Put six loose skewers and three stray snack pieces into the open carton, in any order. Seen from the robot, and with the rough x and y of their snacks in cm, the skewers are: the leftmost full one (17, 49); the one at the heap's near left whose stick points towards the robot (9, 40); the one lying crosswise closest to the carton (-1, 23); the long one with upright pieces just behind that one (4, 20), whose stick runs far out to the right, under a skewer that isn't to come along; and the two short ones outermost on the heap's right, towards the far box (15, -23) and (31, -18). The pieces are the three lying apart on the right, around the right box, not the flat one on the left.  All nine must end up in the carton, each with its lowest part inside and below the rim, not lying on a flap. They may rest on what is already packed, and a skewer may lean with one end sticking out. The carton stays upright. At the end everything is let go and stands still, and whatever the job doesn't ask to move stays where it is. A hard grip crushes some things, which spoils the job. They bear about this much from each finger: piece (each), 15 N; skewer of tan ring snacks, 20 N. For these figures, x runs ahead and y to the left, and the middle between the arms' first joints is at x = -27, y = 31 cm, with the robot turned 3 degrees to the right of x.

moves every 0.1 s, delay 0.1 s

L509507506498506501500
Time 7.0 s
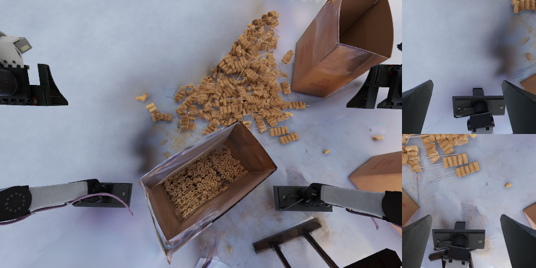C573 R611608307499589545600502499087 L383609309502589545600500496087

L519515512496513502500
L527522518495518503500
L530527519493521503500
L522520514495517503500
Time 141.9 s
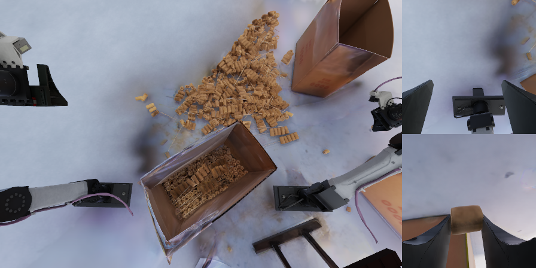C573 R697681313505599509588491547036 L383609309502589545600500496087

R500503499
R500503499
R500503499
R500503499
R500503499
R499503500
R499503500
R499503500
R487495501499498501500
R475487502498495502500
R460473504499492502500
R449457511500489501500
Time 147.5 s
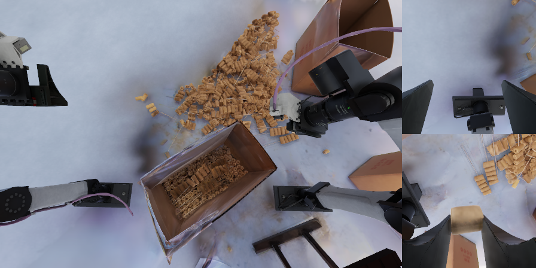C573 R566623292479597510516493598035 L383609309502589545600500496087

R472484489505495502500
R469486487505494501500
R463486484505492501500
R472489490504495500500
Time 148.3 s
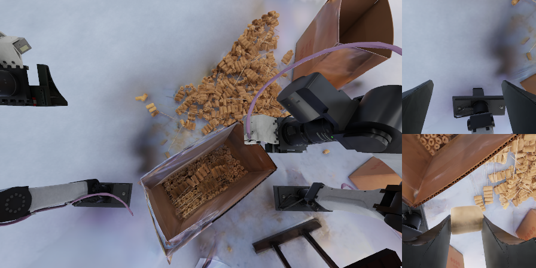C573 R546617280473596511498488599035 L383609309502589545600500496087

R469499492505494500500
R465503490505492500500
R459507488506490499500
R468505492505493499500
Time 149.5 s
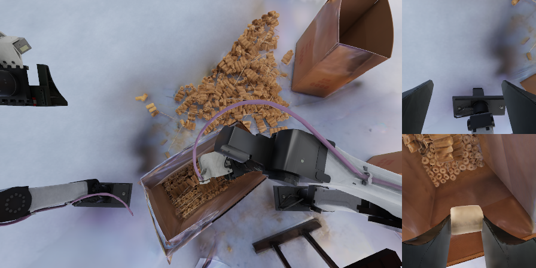C573 R521633271474596510473483595035 L383609309502589545600500496087

R494537501503492491500
R494539502504491493500
R496546502504491491500
R498538502503492491500
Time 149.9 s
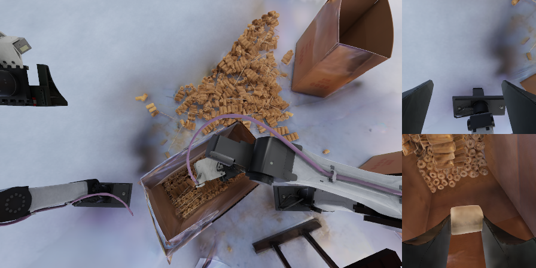C573 R520645271479597509466484593035 L383609309502589545600500496087

R500537502503492492500
R500539502503492493500
R502546500502491492500
R503538500502492492500
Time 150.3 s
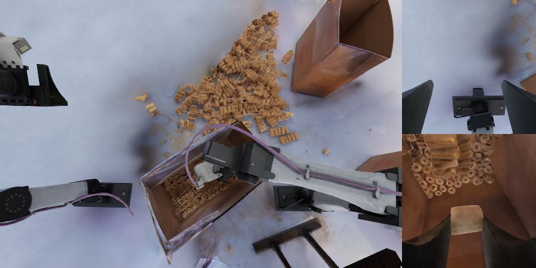C573 R520657271484598509460485591035 L383609309502589545600500496087

R504538500502492492500
R504537501502493493500
R505538500502493493500
R506535499502493492500
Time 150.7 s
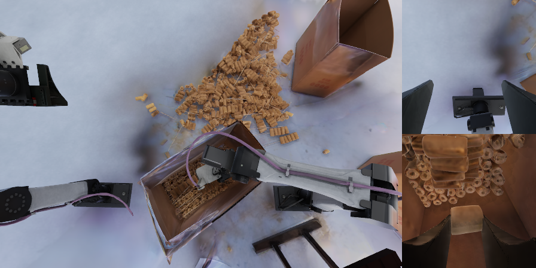C573 R521668271489599508456488589035 L383609309502589545600500496087

R503523500502494494500
R502519500502495495500
R501518501502495496500
R503519501502495496500
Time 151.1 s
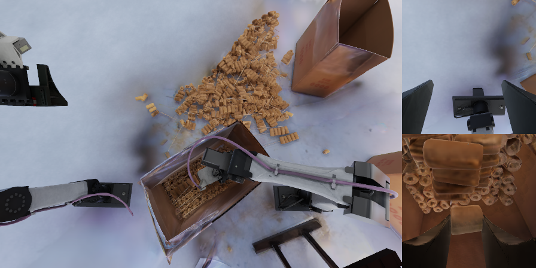C573 R523675270492599507453490587035 L383609309502589545600500496087

R503519501501495495500
R502517501501496496500
R502516501501496496507
R502515501501496496500
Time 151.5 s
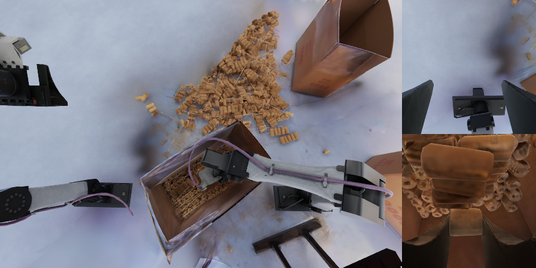C573 R524679271494600508451491586034 L383609309502589545600500496087

R502515501501496496500
R502514501501497497500
R502512501502497497500
R501509501502497497500
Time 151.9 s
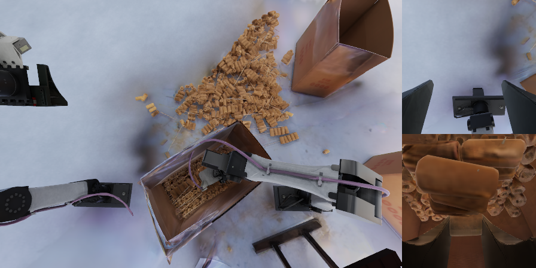C573 R524681270495600507450491586033 L383609309502589545600500496087

R501508501501497497500
R500508501501497497500
R500508501501497497500
R500506501501498498500
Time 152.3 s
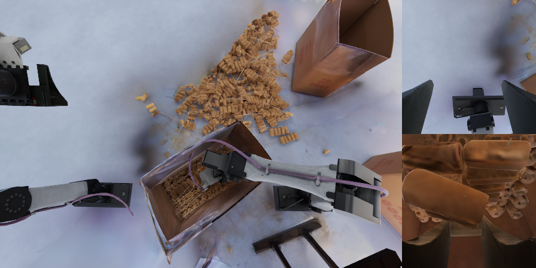C573 R525683270497600507449492586033 L383609309502589545600500496087

R498502501
R498501501
R498500501
R498500501
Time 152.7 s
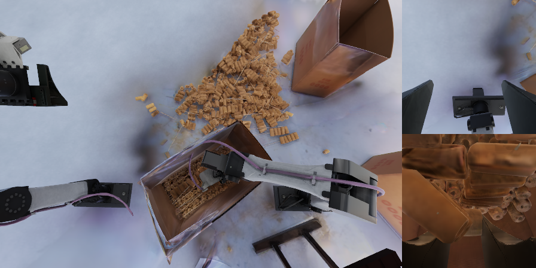C573 R525683270498600507447493585033 L383609309502589545600500496087

R498500501
R498500501
R498500501
R498499501
R498499500
R498499500
R498499500501500501518
R498499500501500501518
R500500499500500500511
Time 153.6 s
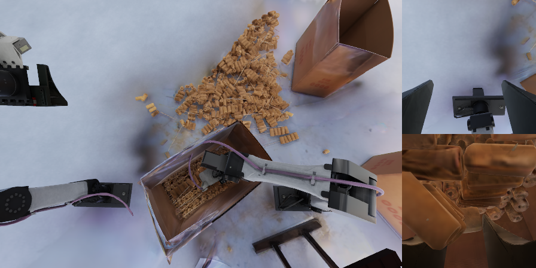C573 R524684271497600509447491584045 L383609309502589545600500496087

R503499497
R503499498
R503499498
R498486499500500501500
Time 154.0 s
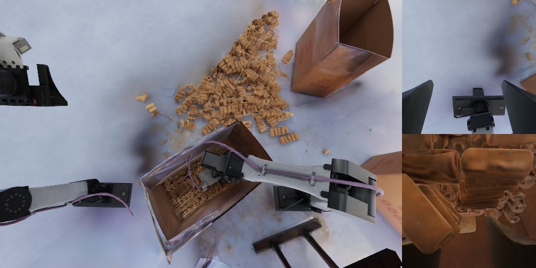C573 R524684271497599509447490584051 L383609309502589545600500496087

R493474501501500503500
R486453503503500507500
R479435505505500511500
R479420505505501514500
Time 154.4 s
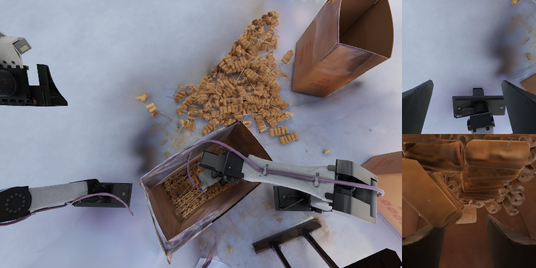C573 R524678271499600509446492584051 L383609309502589545600500496087

R481415505505503516500
R489415506504506515500
R495417506504508515500
R504419505503510515500
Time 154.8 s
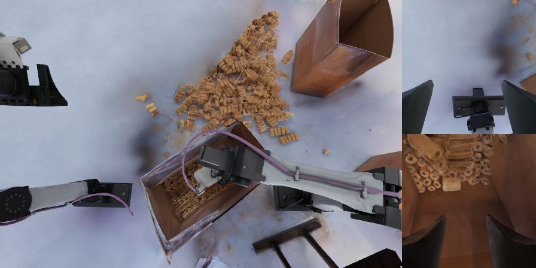C573 R519654271488599512449484584051 L383609309502589545600500496087

R512419505502513514500
R526423506500516513500
R536428508499520514500
R542446509499520511500
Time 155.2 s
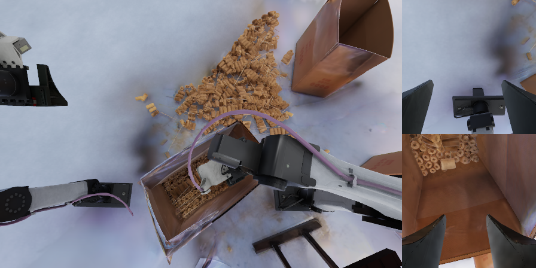C573 R524630272481597515460479589051 L383609309502589545600500496087

R541461508498518510500
R541473507497517507500
R531481505497513506500
R532487505498513505500
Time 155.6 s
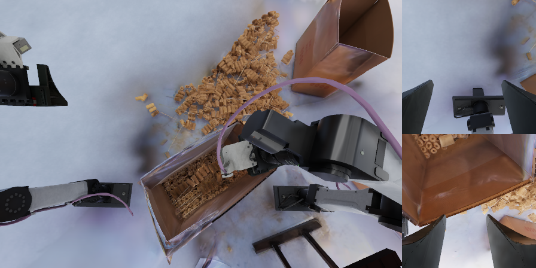C573 R537619276479596517477478595051 L383609309502589545600500496087

R537491505497513504500
R547495506496515502500
R538498503497512502500
R536502502497511501500
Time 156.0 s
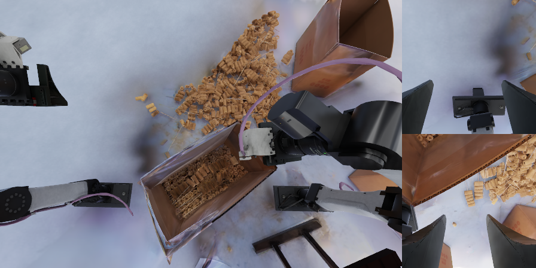C573 R548617279480596518492480598051 L383609309502589545600500496087

R539506502496512500500
R545508505496513500500
R536505502497510500500
R535507501498509500500
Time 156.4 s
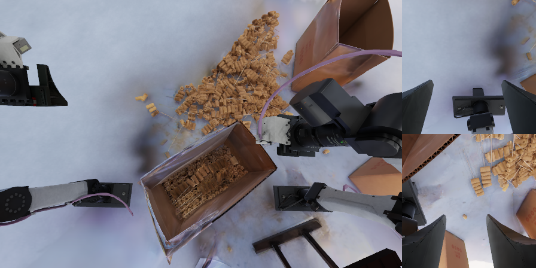C573 R560619283484597518506483598051 L383609309502589545600500496087

R536511501497510500500
R542514503498512500500
R531510502499509501500
R530511503500508502500
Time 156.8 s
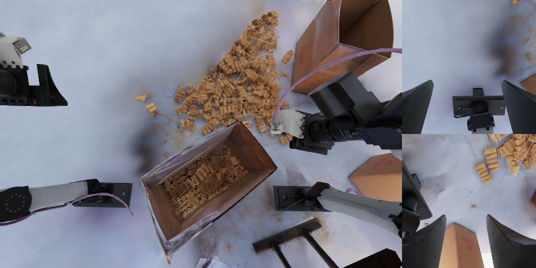C573 R573623284489598517519486597051 L383609309502589545600500496087

R532514504500509501500
R537518505500511501500
R528514503500508501500
R528515502500508501500
